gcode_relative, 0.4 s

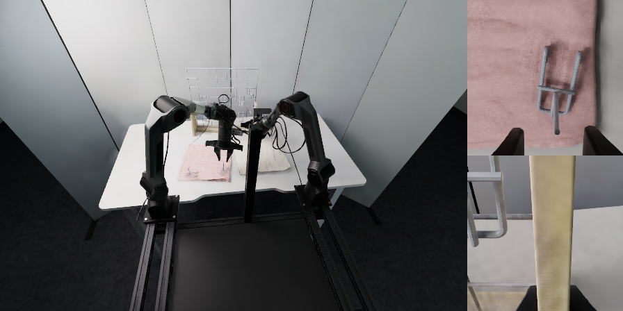R 474 -148 88, 91 -11 -41, -11 -99 1, 11. L 203 49 94, -7 8 -99, -25 -97 -6, 30. Camera -487 81 780, 71 -8 -70, -11 -99 0

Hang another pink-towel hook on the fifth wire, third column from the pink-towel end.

T1 G91 G1 X0.0 Y0.0 Z0.0 A0.0 B0.0 C0.0 S0.0
T2 G91 G1 X-7.7 Y4.2 Z-33.1 A-0.9 B0.2 C-0.2 S30.3
